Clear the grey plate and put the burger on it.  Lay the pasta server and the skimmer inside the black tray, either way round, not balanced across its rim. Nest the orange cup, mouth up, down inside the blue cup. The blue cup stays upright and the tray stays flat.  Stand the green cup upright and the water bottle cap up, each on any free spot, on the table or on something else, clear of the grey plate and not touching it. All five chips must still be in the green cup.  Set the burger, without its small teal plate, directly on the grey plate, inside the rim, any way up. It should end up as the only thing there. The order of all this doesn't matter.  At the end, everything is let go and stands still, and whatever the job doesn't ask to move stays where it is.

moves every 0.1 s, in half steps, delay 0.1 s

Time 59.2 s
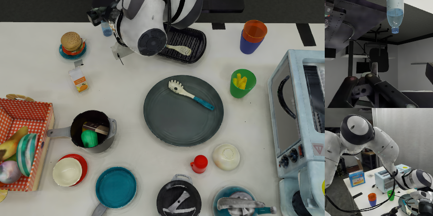C564 R461659415455547576415503448072e530554448

R645532379456476460490
R645552379456474460500
R636556384458474463491
R632554385459474462495
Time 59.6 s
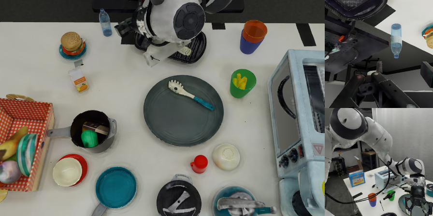C564 R483664397459570558423507437061e530548454

R628552385459474462492
R626550384459476462495
R628548385461476464492
R629548384461476464495
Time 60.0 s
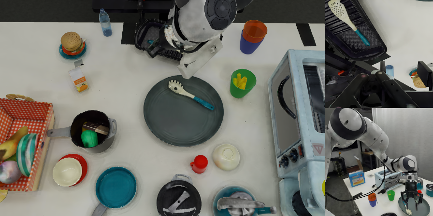C564 R503672380467587538433507426051e531548455

R626550387461476464492
R621556387462476466500
R599560400467480469494
R581564413471484476500
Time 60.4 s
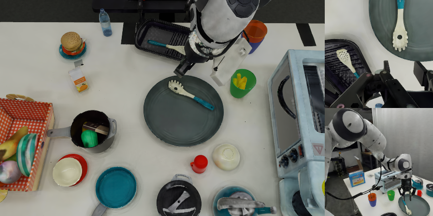C564 R523678365481597517443503418042e533549454

R551560436480488485500
R531554454486492490500
R510542479495496496500
R498530497501498502500
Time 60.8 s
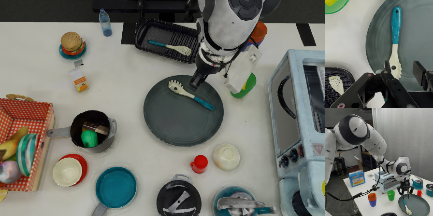C564 R529685359486599509447500415040e534552451

R494520499
R498514497
R498510494
R498508494
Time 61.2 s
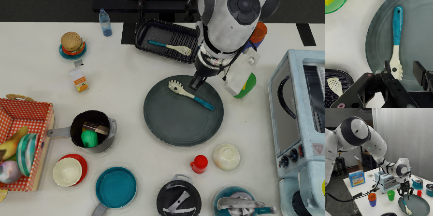C564 R528687359485598510447501415040e534553450

R498508494
R499506496
R499504496
R499502496
hold
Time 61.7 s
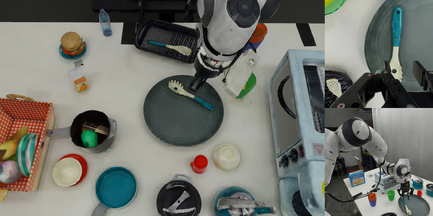C564 R528688359485598510447501415040e534554450

hold
hold
hold
hold
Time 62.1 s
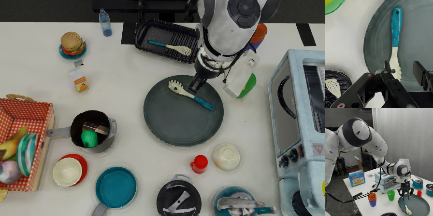C564 R528688359485598510448500415040e534554449

R505512494496500498500
R510522486494500495500
R506552488495500496500
R505578494
R502588499
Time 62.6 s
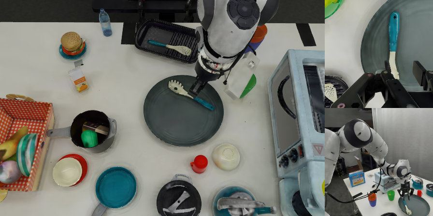C564 R529692357485599507448498414040e535556447

R502586499
R503566498
R505544494
R507522493
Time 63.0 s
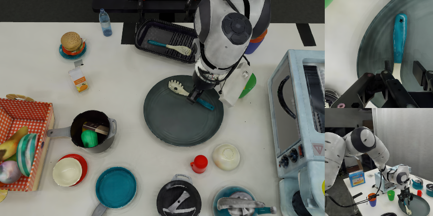C564 R528704358485599507448498414040e536562444

R507508493
R507500495
R505500497
R500502507503500498500
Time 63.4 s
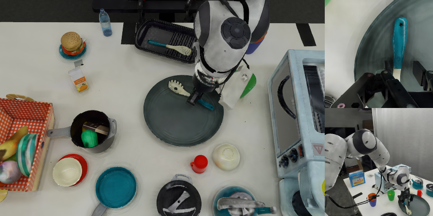C564 R529705357486599507448499415040e536563442

R494506519506500501500
R492506520507500503460
R494504519506500501460
R494502516504500502463
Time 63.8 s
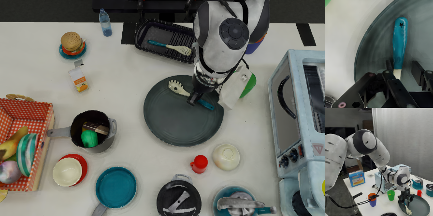C564 R529706357486599508448499414027e536564442

R496498515504500502473
R496498515504500502482
R496498515504500502487
R496498515504500502488
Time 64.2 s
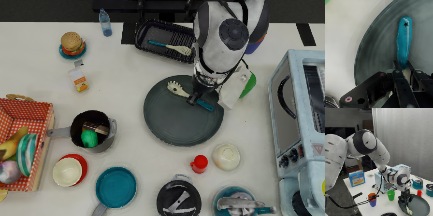C564 R528706358486599508448500414013e536564442

R497498514504500502488
R496498512
R498498511
R498498508
R499498506
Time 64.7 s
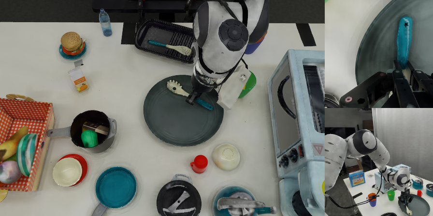C564 R528706359485598510448501415013e536564442

R494484516502500503490
R490472524505498504490
R490440524
R492408517501500502490
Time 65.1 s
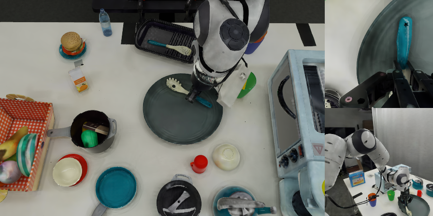C564 R527704362484598512449502414013e537562444

R497404509
R499412506
R505438494493502497490
R510462483491502497490
